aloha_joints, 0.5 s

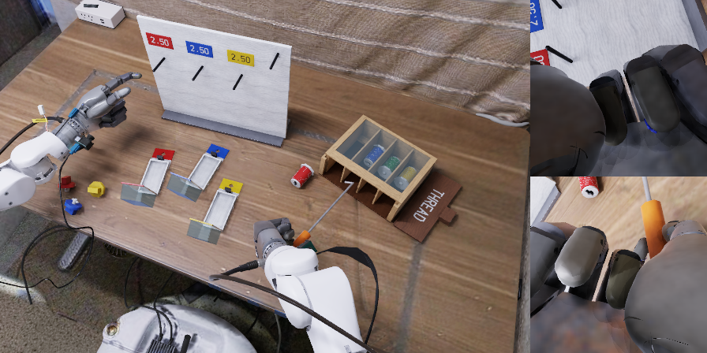R joints -63 -69 -10 -128 -109 44 3, 458 -271 56, 57 -43 -70, -34 -90 27, 18, tips -12 -153 232, -9 -175 232, 4 -138 136, 28 -137 128, 37 -151 114. L joints 46 30 22 -73 -40 -16 -4, 664 208 173, 40 -90 16, 84 29 -47, 95, tips -67 117 222, -70 226 219, -24 140 125, -1 144 121, 16 150 113. Camera 84 -330 901, 52 18 -84, 33 -94 0
[0.801, 0.528, 0.388, -1.281, -0.700, -0.276, -0.076, 1.00, -0.067, 0.117, 0.222, -0.070, 0.226, 0.219, -0.024, 0.140, 0.125, -0.001, 0.144, 0.121, 0.016, 0.150, 0.113, -1.093, -1.197, -0.180, -2.226, -1.897, 0.775, 0.058, 0.20, -0.012, -0.153, 0.232, -0.009, -0.175, 0.232, 0.004, -0.138, 0.136, 0.028, -0.137, 0.128, 0.037, -0.151, 0.114]

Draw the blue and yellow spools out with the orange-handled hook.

[0.801, 0.528, 0.388, -1.281, -0.700, -0.276, -0.076, 1.00, -0.067, 0.117, 0.222, -0.070, 0.226, 0.219, -0.024, 0.140, 0.125, -0.001, 0.144, 0.121, 0.016, 0.150, 0.113, -0.809, -1.120, -0.353, -2.019, -2.030, 0.827, -0.119, 0.00, -0.012, -0.153, 0.232, -0.009, -0.175, 0.232, 0.004, -0.138, 0.136, 0.028, -0.137, 0.128, 0.037, -0.151, 0.114]
